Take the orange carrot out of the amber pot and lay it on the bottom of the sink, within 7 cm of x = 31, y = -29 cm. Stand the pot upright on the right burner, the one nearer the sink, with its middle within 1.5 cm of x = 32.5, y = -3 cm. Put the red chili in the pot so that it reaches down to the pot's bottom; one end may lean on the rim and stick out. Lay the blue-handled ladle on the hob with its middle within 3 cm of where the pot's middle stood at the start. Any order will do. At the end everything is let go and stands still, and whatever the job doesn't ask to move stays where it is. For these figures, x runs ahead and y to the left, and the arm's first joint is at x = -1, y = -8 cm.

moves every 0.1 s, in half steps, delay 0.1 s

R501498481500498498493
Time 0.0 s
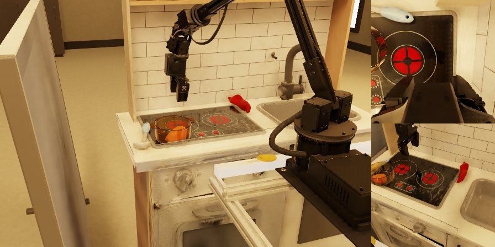C523 R498575473492600505525507404051

R496498468500496500493
R497502433497490497481
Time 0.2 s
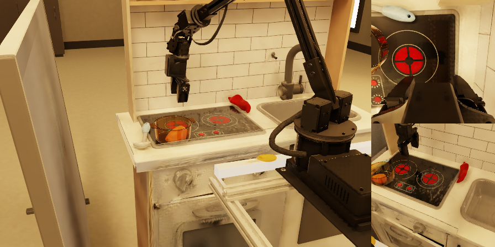C523 R499576471493600503526505403047

R491492409499486496485
R489490393499482496476
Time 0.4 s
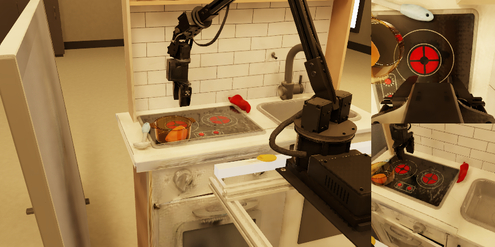C523 R500577463496600500528501404035

R486490388499480496483
R486490398501482498483
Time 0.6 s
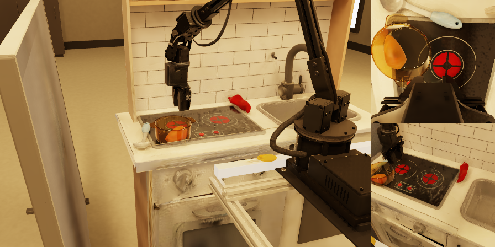C523 R500576453499600498533499406020

R487492410501482498491
R489510441500488500491
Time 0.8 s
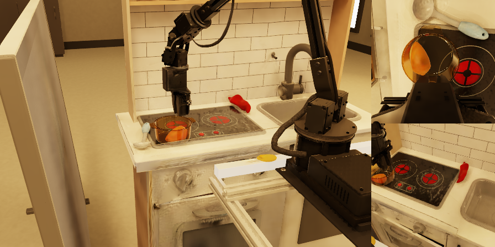C523 R500576443502600498538497408007

R489528466501492504500
R493522487
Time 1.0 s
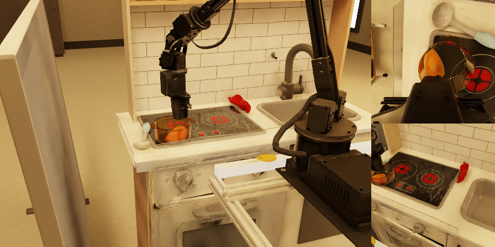C523 R499576439502600498542498409000

R496510493
R494502500
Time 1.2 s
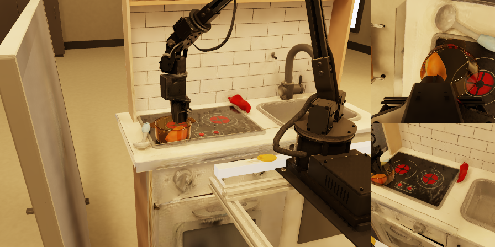C523 R499577438502600499543498410000

R494502500
R494502500
R494502500
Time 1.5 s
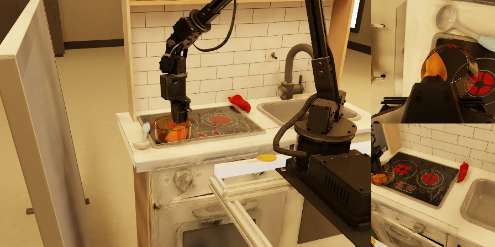C523 R499577438501600499543499410000

R496502499
hold
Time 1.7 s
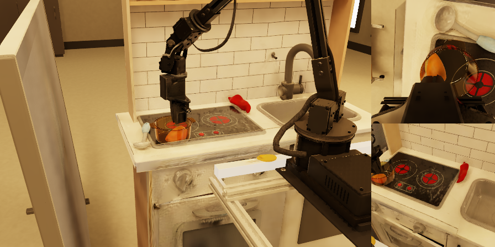C523 R499578438501600500543499410000

hold
hold
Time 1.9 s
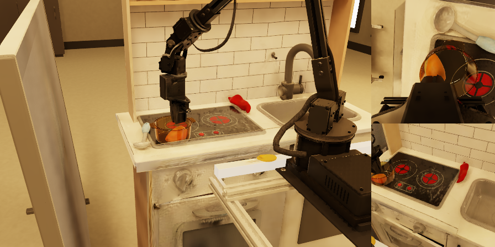C523 R499578438500600500543500410000

R500506500
R500508498
R501514496
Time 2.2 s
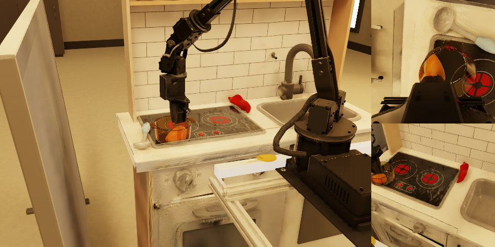C523 R498578438500600500543501410000

R501520496
R504514491
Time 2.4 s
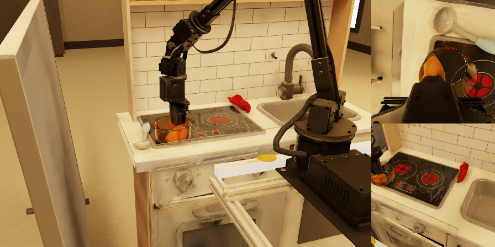C523 R498579438500600501543501410000

R505508486
R503514489
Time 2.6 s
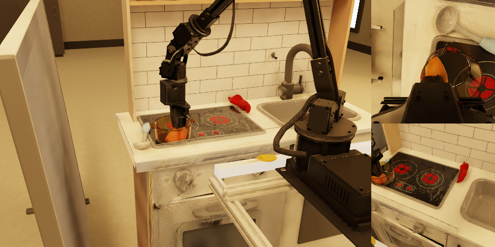C523 R499580437500600500543500410000

R500518494
R499512504
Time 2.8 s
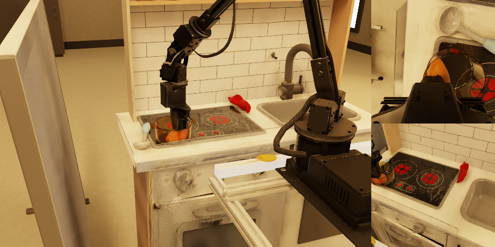C523 R499581436500600501544501410000

R495504514
R494502516500502498514
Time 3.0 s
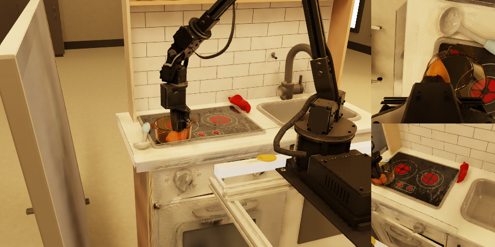C523 R499582436499600501544501410000

R495506514499502496512
R497490511498500499518
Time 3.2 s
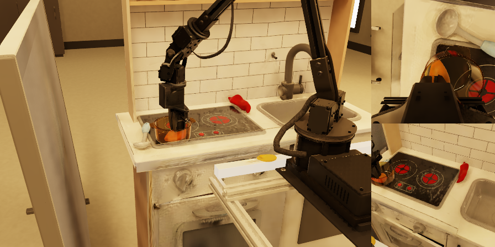C523 R497582437499600502544502410007

R500474508498500499509
R500482515500502498507
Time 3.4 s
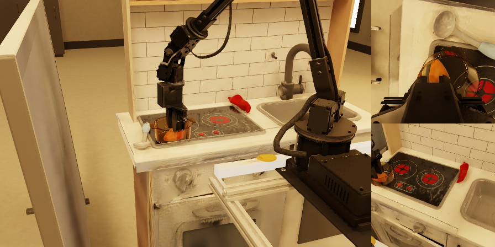C523 R497581437500600500544500410018

R491490521
R493498522500500498523
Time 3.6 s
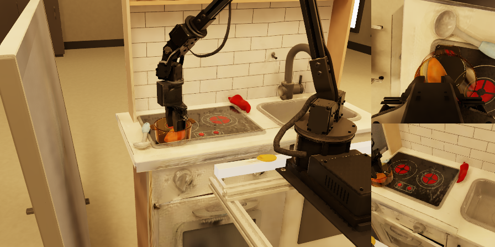C523 R497580437500600500544500410022

R493498522500500498522
R498502515498502499513
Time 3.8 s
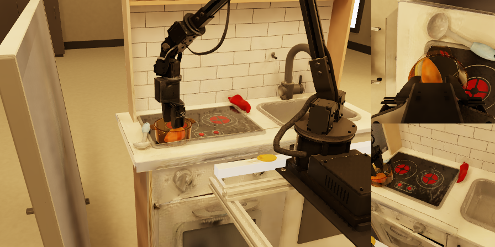C523 R495579439500600501543501410037

R501500510
R503500505
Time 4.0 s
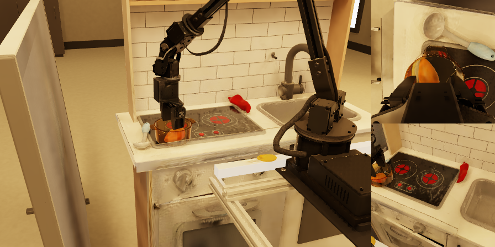C523 R495580440500600500543500410044

R501498506
R501498506
